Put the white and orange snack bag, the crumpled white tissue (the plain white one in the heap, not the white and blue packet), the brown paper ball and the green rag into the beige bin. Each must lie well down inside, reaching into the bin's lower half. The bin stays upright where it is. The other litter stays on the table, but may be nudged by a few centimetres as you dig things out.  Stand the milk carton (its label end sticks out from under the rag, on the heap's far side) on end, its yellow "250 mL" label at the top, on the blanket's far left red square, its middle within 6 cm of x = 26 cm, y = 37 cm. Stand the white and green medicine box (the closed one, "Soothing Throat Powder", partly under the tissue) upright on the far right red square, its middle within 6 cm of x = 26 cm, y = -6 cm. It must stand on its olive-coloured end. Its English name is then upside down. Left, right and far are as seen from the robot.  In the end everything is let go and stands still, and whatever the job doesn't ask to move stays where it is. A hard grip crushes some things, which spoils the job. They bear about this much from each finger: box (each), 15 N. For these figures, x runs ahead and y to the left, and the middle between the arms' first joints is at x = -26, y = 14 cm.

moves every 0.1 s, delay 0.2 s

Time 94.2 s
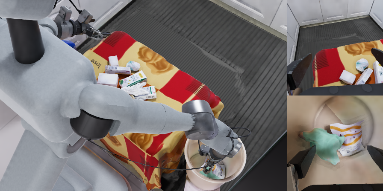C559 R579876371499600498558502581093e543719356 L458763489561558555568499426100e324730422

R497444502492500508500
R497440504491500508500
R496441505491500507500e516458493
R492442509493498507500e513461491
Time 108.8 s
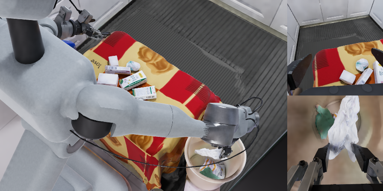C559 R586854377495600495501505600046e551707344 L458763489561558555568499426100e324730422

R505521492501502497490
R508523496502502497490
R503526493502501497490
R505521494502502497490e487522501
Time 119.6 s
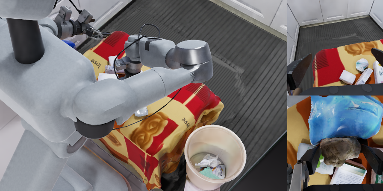C559 R483819428488597479454514588071e539694389 L458763489561558555568499426100e324730422

R501500498500500500486
R500500499500500500486
R500500499500500500486
R500500499500500500486
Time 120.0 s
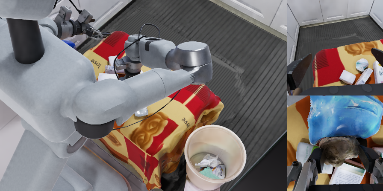C559 R483819429487597479455513588055e539695389 L458763489561558555568499426100e324730422

R500500499500500500493
R499500499500500500493
R499491499500500500493
R499483500
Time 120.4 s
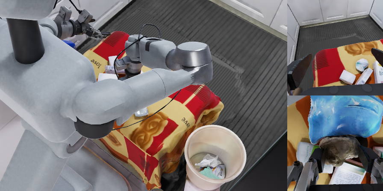C559 R483819429488597479455514588055e540694388 L458763489561558555568499426100e324730422

R500471503
R501464504
R506460503e511481490
R510458501e512479487
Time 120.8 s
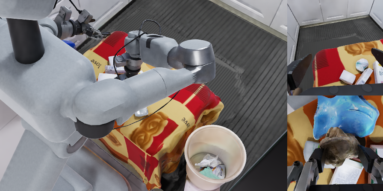C559 R483810428488597478455514588055e542690387 L458763489561558555568499426100e324730422

R520460498
R529461495
R521477496
R506491500
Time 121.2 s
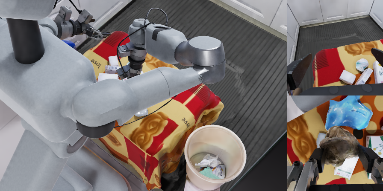C559 R491794427487597478455514588055e546682382 L458763489561558555568499426100e324730422

R497499499
R498499500
hold
hold
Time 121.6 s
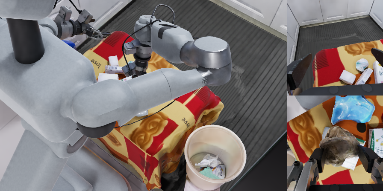C559 R493792427487597479455513588055e548679378 L458763489561558555568499426100e324730422

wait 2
R513501497
R526502494
R538503493500502498490
R541504494500503498490e507489485
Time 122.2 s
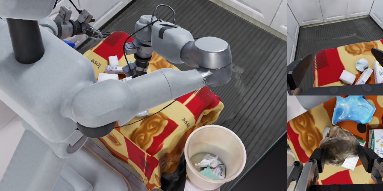C559 R496792426487597479454513588055e549678376 L458763489561558555568499426100e324730422

R542504495500503498490e506488485
R529502497500503498490
R528502497
R534503496
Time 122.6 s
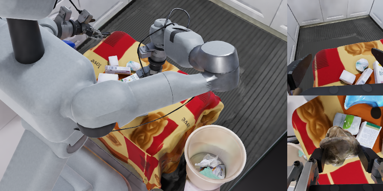C559 R509793423488597478456514589055e552676370 L458763489561558555568499426100e324730422

R543504495501503499490
R529503497501503499490e502492493
R528503496500503498490e502491494
R534503494
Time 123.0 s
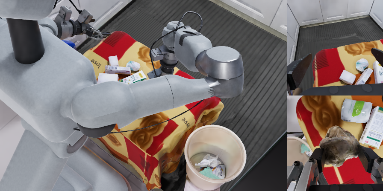C559 R520794421488597479457514589055e554675365 L458763489561558555568499426100e324730422

R542504493500503498490
R530503495500503498490
R528505494501503499490
R532508491501503499490
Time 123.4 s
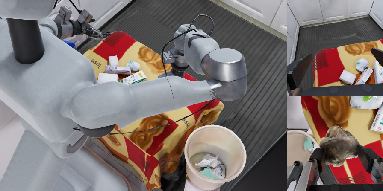C559 R532795418489597479458515590055e555673362 L458763489561558555568499426100e324730422

R541510487500505498490
R526507491500503499490
R525509490500503498490
R529513487500504498490
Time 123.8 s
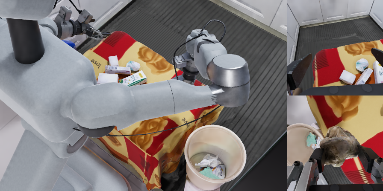C559 R542797415489597480461514591055e556674357 L458763489561558555568499426100e324730422

R535516481500505498490
R524511487500504499490
R522512486500504499490
R525516484501505499490
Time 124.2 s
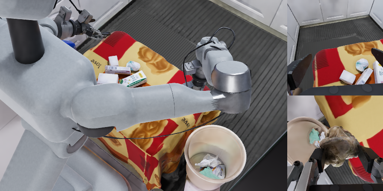C559 R552802409490598481464515592055e557676353 L458763489561558555568499426100e324730422

R531520477500506498490
R521513484499504498490
R518514484500505498490
R521519481501506498490e501513485
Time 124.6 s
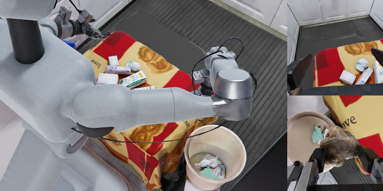C559 R560808403491598481469515594055e557678349 L458763489561558555568499426100e324730422

R526524473500507498490
R517516483500505499490
R517514485500504499490
R520519481500505498490
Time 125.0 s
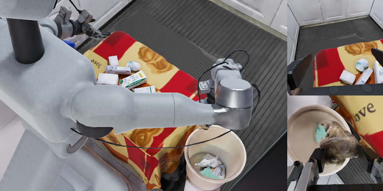C559 R566814397491598483475514596055e557682345 L458763489561558555568499426100e324730422

R524524472500507497490
R517516479500505498490
R518515480499505498490
R521519481500505498490
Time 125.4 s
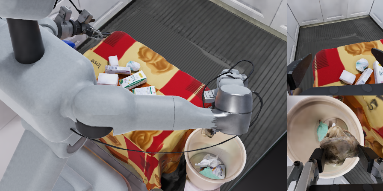C559 R572821390492598484481514597055e557685343 L458763489561558555568499426100e324730422

R524524474500506498490e498518490
R517516480500505498490e498513491
R515518483500506498490
R517524486501507498490
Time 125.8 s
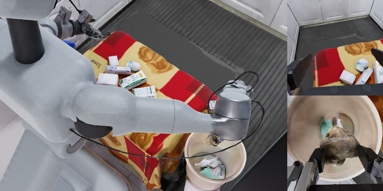C559 R578829382492599485487514598055e556690341 L458763489561558555568499426100e324730422

R519530478501508498490
R515519483500505498490
R512521487501506498490
R511529492503508497490
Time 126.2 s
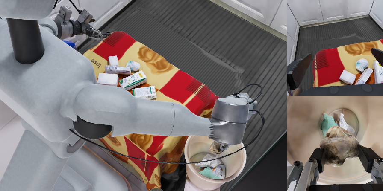C559 R583837377493599487495513599055e555695340 L458763489561558555568499426100e324730422

R512537484502509497490
R510523487500506498490
R509523493501507498490e492522500
R508530498503509497490e489528502
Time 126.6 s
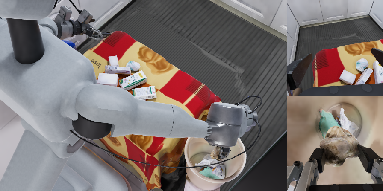C559 R585849374494599491505509599055e553703342 L458763489561558555568499426100e324730422

R505539493503510497490
R506525491501506498490
R508522492501506497490
R509524496502508497490
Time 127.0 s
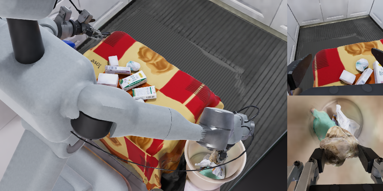C559 R585860375496600496515505599055e549713344 L458763489561558555568499426100e324730422

R505527494501507498490
R507522494501505497490
R509514493501504497490
R506512493500503498490
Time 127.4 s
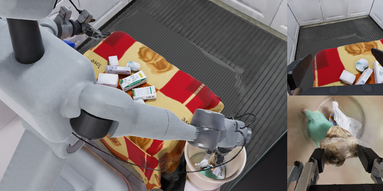C559 R586869375498600499523501597055e544721347 L458763489561558555568499426100e324730422

R506510496
R504510497
R506507496
R507506494500502499490
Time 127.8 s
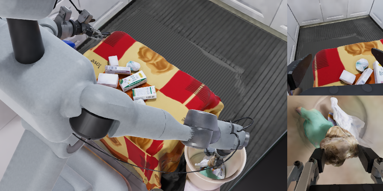C559 R586874375498600500524501597055e539727350 L458763489561558555568499426100e324730422

R507506496
R506506495
R507506495e480519511
R507503494500501498531
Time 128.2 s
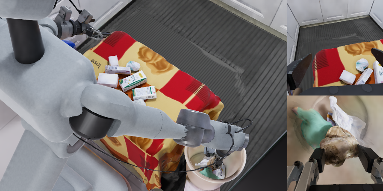C559 R586877375498600500525500597055e534733354 L458763489561558555568499426100e324730422

R508500493499502498531e495505501
R508498493499501499523
R506498496500501499507
R505499497
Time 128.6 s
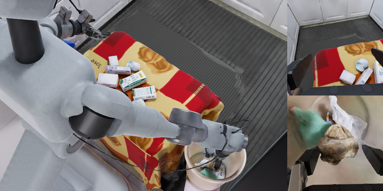C559 R586878374499600500526500597083e530737357 L458763489561558555568499426100e324730422

R504499497
R503500497
R502500498
R501500498
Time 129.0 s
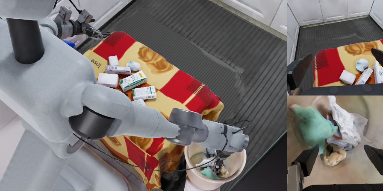C559 R587877374499600501526500596084e530737357 L458763489561558555568499426100e324730422

hold
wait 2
R500487500496499502500
R500473499492498505500
R501455507490497507500e536460494
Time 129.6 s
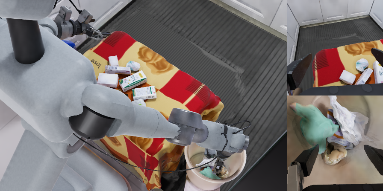C559 R587876372498600497526504596084e532734356 L458763489561558555568499426100e324730422

R495447509488496510500
R493445514488495511500
R495444511488495510500
R493445513490495508500
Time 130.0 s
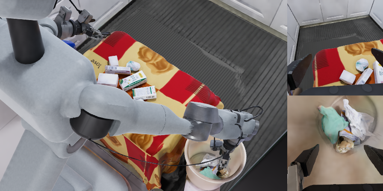C559 R587856371486597478521525595084e542721356 L458763489561558555568499426100e324730422

R489446516492495506500
R479450520495495504500
R473452524498494503500
R465457528503492502500
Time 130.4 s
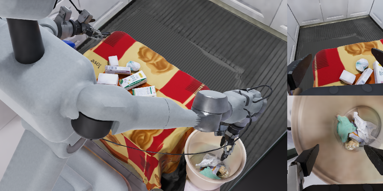C559 R584835375481591464514539591084e548709356 L458763489561558555568499426100e324730422

R461462530506492500500
R456466530508492498500
R454469533510492497500
R457474529509492497500
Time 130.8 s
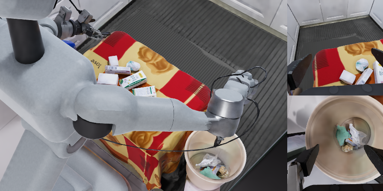C559 R572819385486593468508534594084e555696346 L458763489561558555568499426100e324730422

R463478524507493498500
R467480522507494498500
R480487514505497499500
R478488513504497499500
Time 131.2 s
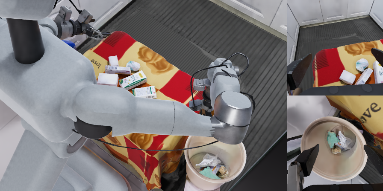C559 R559810394493597477502523597084e557689339 L458763489561558555568499426100e324730422

R475486516505497498500
R467483521506495498500
R478488513504496499500
R477489513504496499500
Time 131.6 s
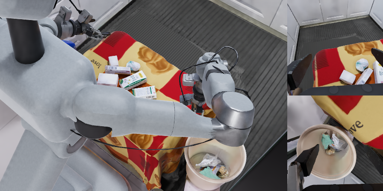C559 R550806400496598483500517598084e557686337 L458763489561558555568499426100e324730422

R475488516504497497500e501492507
R466485521505495498500e501492511
R476490513503496499500
R477492512502497499500
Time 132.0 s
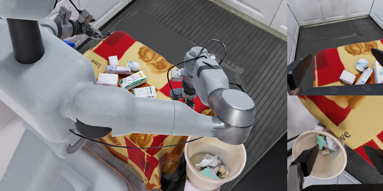C559 R541801407500599488497512599084e557685339 L458763489561558555568499426100e324730422

R473492516503497498500
R464489520504495498500
R476492512503496499500
R476493512502497500494
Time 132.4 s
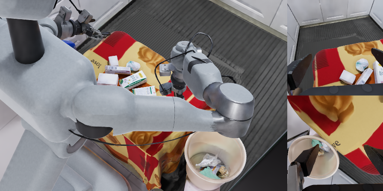C559 R532798412503600492494508599084e557684343 L458763489561558555568499426100e324730422

R473494516502497499494
R464492520503496498500
R476495511502497499500
R475496510501497500500e497495520
